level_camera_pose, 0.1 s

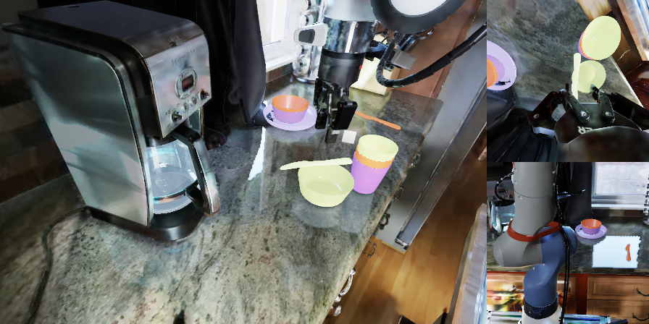R 179 286 495, 0 100 0, 12 0 -99, 55. Camera 422, 1 60 80, 100 -1 0
R545572374500600500512500401055

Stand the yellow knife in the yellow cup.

R544583374500600500515500401032
